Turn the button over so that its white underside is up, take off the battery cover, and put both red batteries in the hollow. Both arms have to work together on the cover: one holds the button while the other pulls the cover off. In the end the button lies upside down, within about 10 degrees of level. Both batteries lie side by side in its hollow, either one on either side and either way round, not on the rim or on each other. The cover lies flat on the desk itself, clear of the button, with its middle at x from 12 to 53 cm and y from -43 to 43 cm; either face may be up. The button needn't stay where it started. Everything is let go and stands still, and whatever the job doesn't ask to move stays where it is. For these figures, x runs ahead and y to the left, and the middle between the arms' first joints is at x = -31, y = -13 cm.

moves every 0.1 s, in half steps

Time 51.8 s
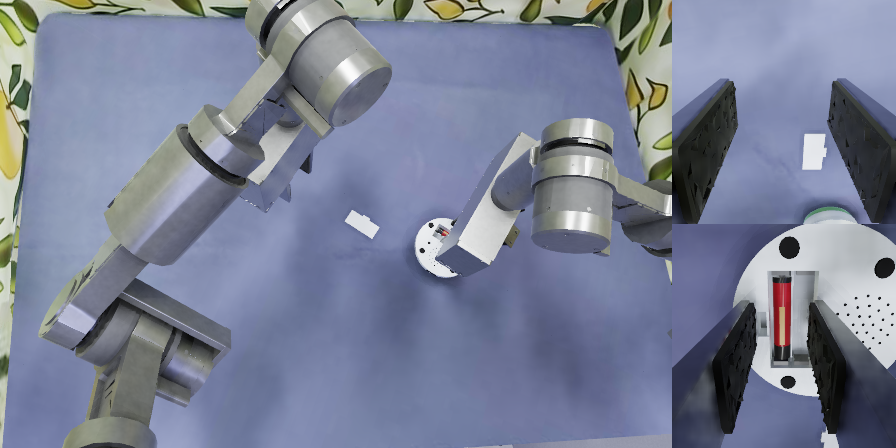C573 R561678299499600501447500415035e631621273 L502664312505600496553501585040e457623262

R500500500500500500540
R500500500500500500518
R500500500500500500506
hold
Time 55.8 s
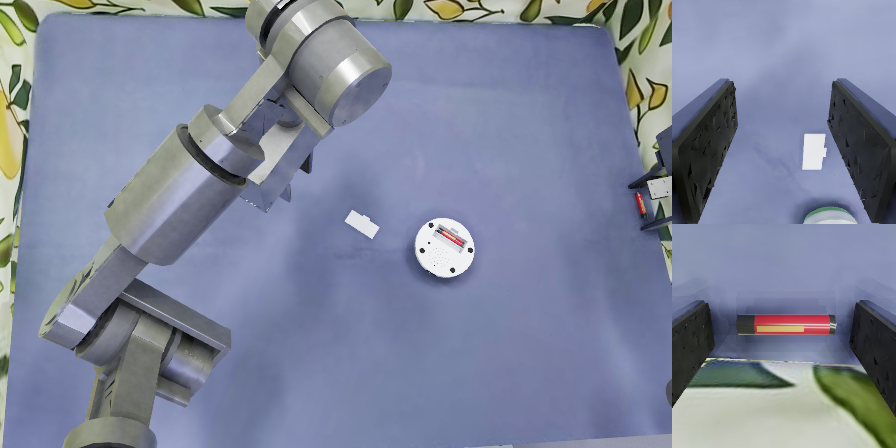C573 R645688317504600500487500599064e645652253 L502664312505600496553501585040e457623262

hold
hold
R500500500502500501474
R500500500502500501474
R500500500500500500490
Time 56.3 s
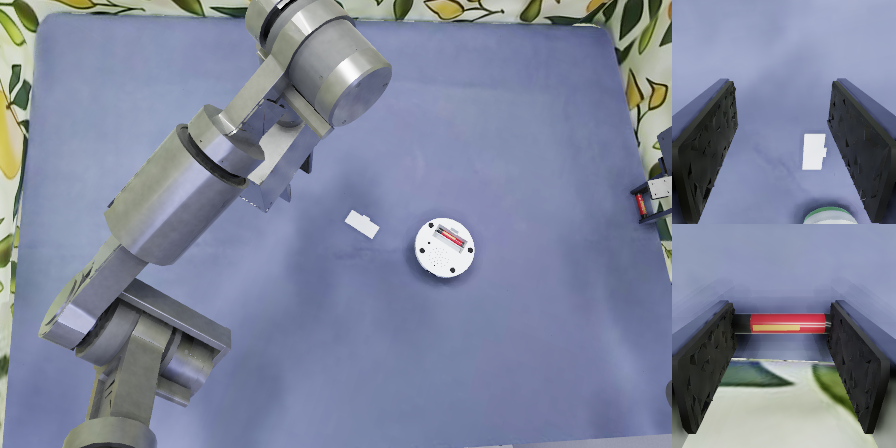C573 R645688317504600501487499599042e645652253 L502664312505600496553501585040e457623262

hold
hold
hold
R500500500500500500507
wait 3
R493498504e499498502
R470488516504492501500e498492508
R441474530509482505500e495484515
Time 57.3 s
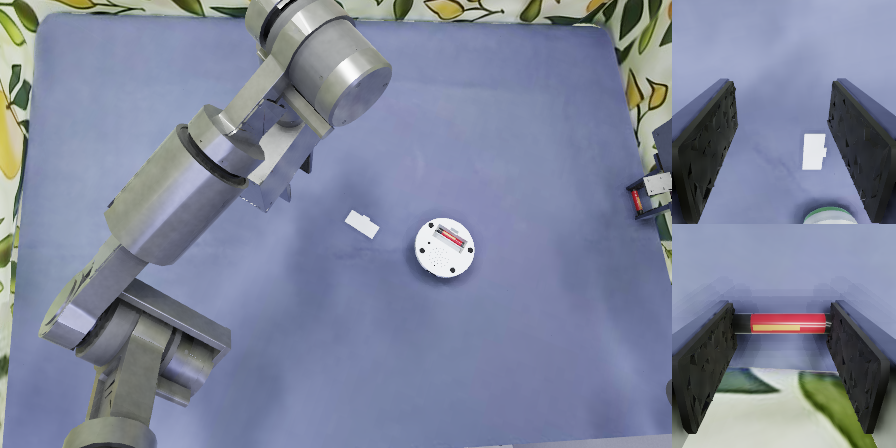C573 R641686319503600503483497599042e644651255 L502664312505600496553501585040e457623262

R411462540512474508500e493478523
R385452541512468508500e489470530
R365446532513462506500e485462535
R352444520512458508500e485458535
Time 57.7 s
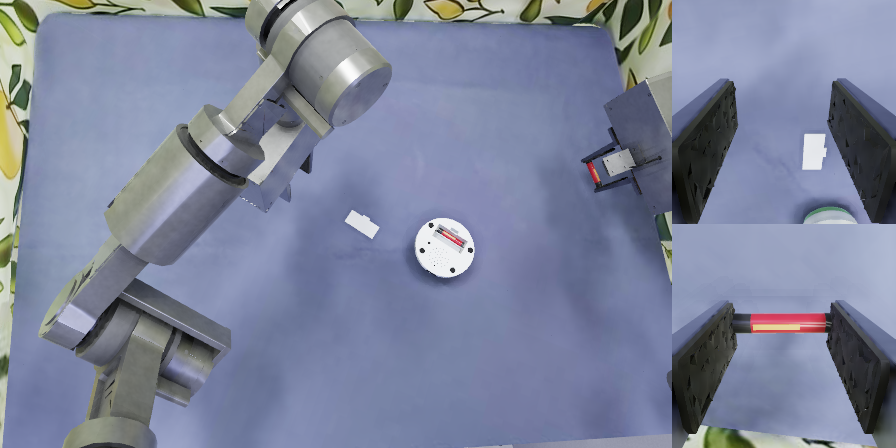C573 R615676326496599512460487591042e642644261 L502664312505600496553501585040e457623262

R345448501508458507500e483454537
R347454481505458504500e482450538
R355464462504458501500e481448536
R369476448501460498500e480446532
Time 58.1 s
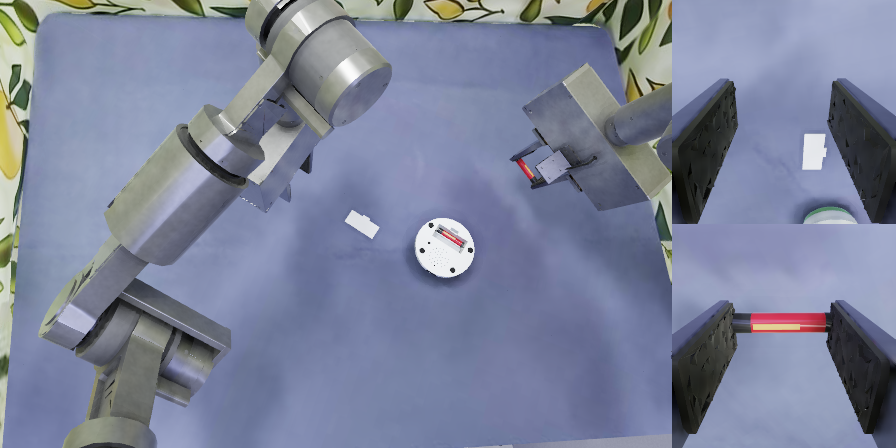C573 R584668321489599513434483574042e638634268 L502664312505600496553501585040e457623262

R387488439495464496500e478446531
R408498432493470494500e479446527
R428504432492476491500e481450521
R448512436492480491500e480456517
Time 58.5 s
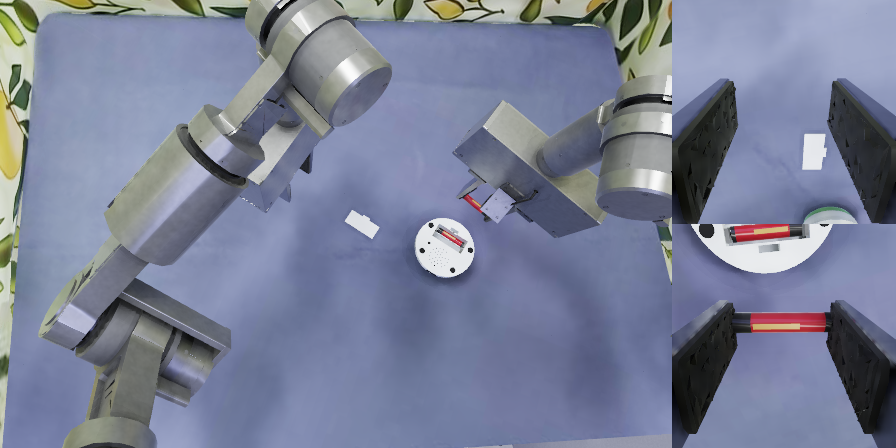C573 R565668307492600505420490559042e634624273 L502664312505600496553501585040e457623262

R464514445492484491500e485462514
R478514456492490491500e486468511
R486510469494494492500e489476507
R493506481497496495500e493486504
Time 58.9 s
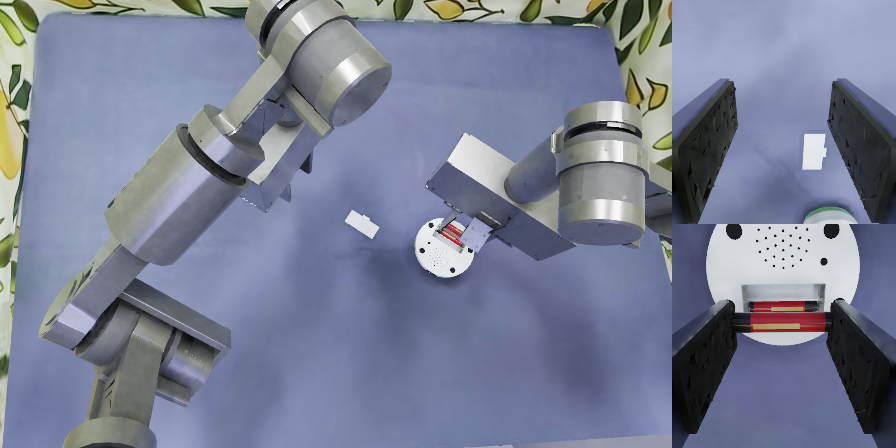C573 R561671298498600500416498554042e632618275 L502664312505600496553501585040e457623262

R498502493e499494502
hold
hold
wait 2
R498514499e499508496
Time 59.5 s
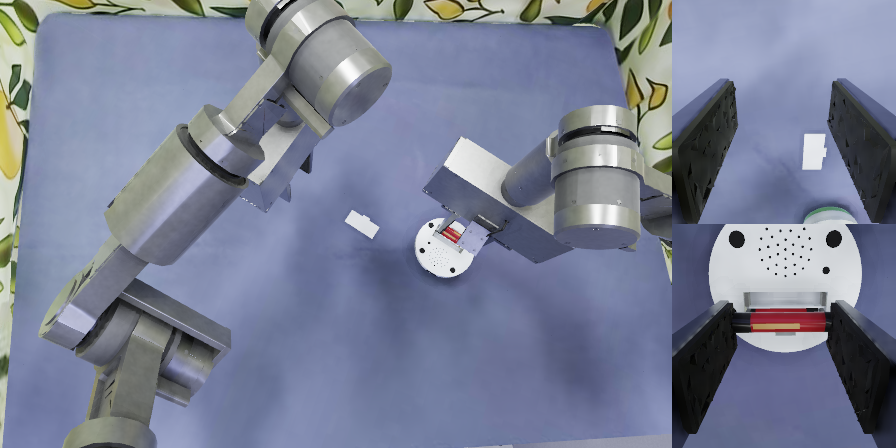C573 R560672298498600500415498553042e631618275 L502664312505600496553501585040e457623262

R496540501e502522488
R496546499e502524486
R499524498e502514492
R500506500
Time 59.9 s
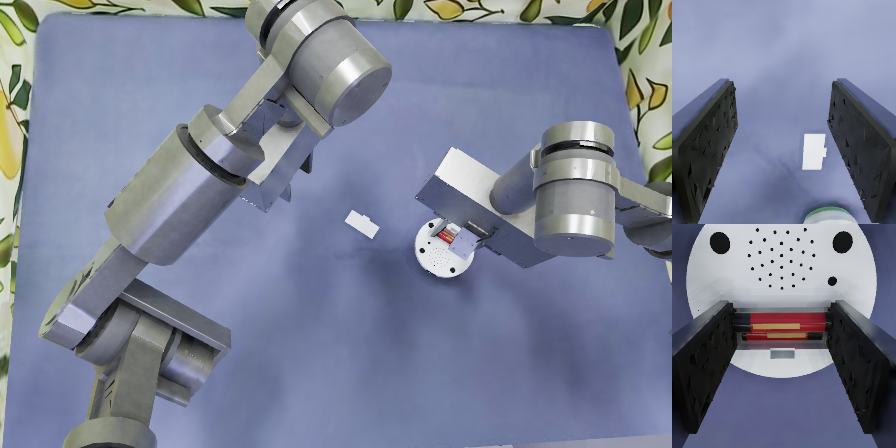C573 R560678298498600500415498553042e631621274 L502664312505600496553501585040e457623262

hold
hold
hold
R500500500500500500514
R500500500500500500513
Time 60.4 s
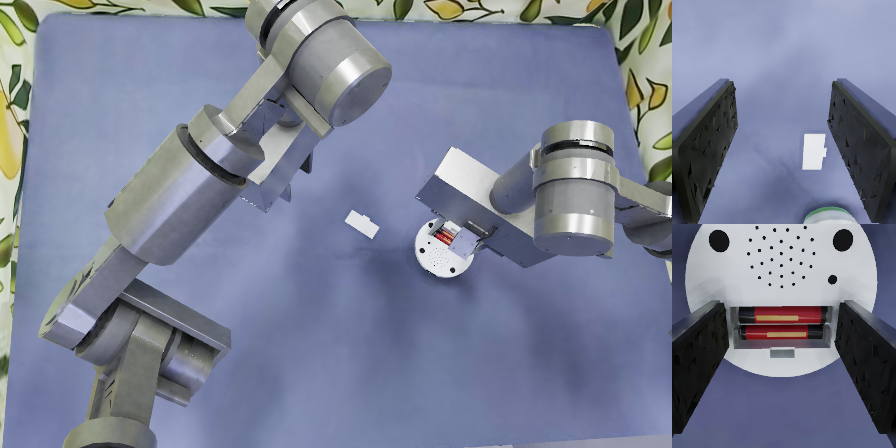C573 R560678298498600500415498553052e631621274 L502664312505600496553501585040e457623262

hold
hold
hold
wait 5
R507492496e504506499
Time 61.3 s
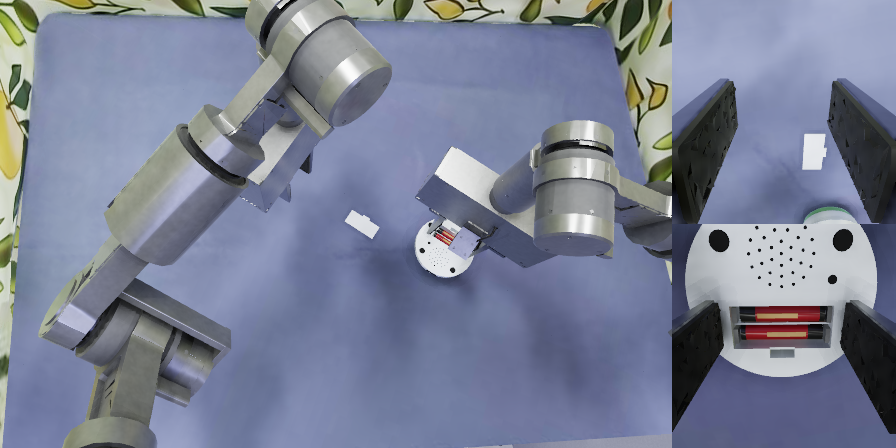C573 R560677298498600500415498553055e632621273 L502664312505600496553501585040e457623262

R528468492500496500500e510516495
R553444491500494500500e514530489
R575434495e517538486
R589436497e517540484
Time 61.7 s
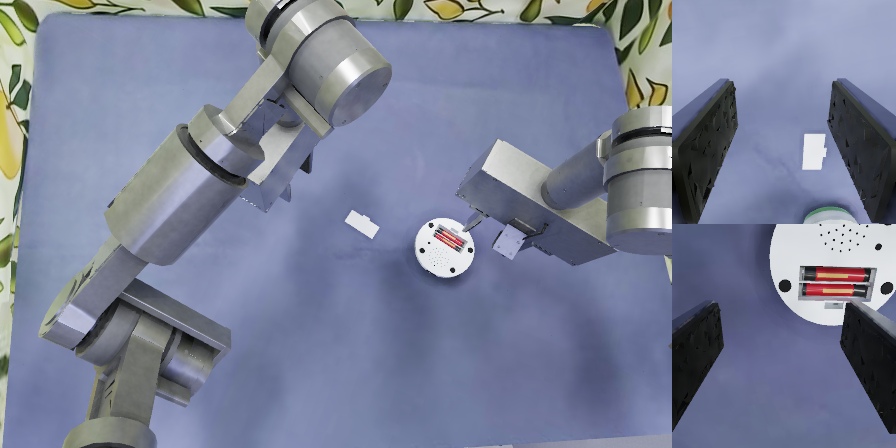C573 R572666296498600500414498551055e634626271 L502664312505600496553501585040e457623262

R586448499499506502500e515536484
R561470500499506502500e510524488
R525490499e504510495
R504498501
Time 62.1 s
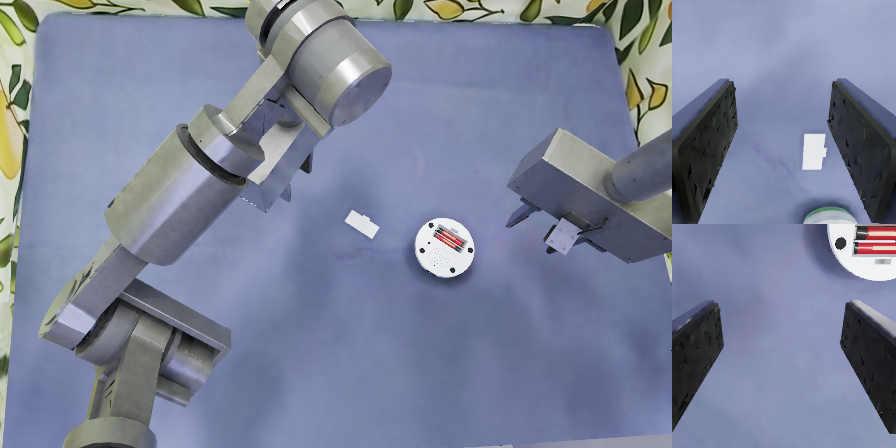C573 R582660296497600500415498553055e636631269 L502664312505600496553501585040e457623262

hold
hold
hold
hold
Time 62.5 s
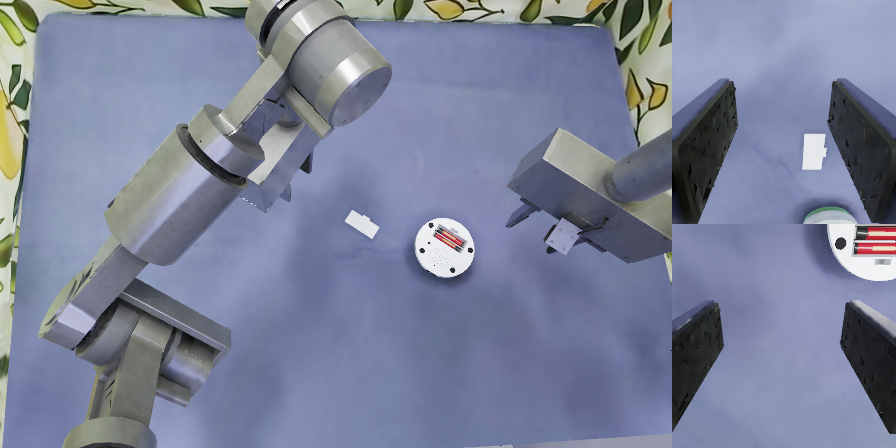C573 R582660296497600500415498553055e636631269 L502664312505600496553501585040e457623262

hold
hold
hold
hold
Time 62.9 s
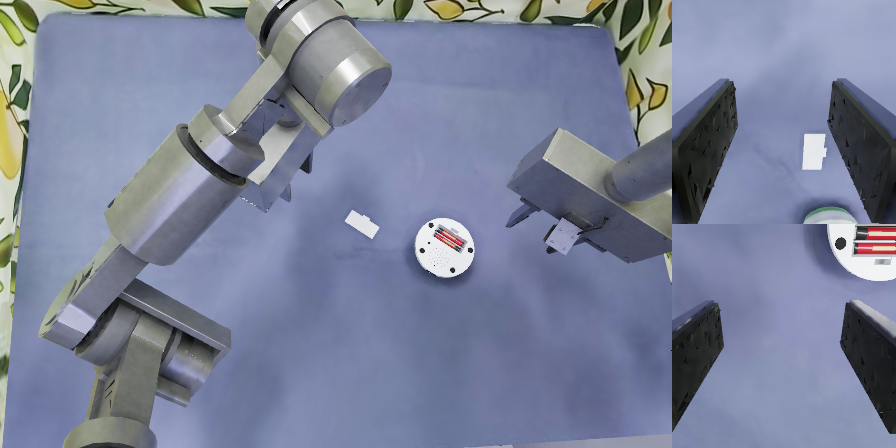C573 R582660296497600500415498553055e636631269 L502664312505600496553501585040e457623262

hold
hold
hold
hold
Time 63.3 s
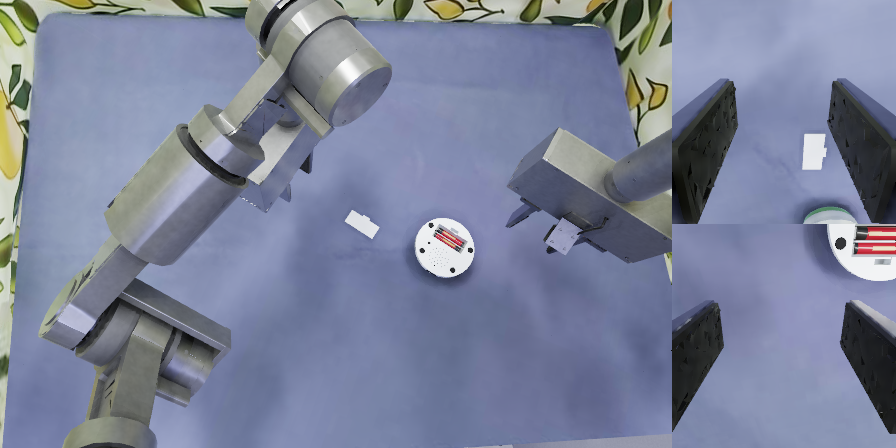C573 R582660296497600500415498553055e636631269 L502664312505600496553501585040e457623262

done
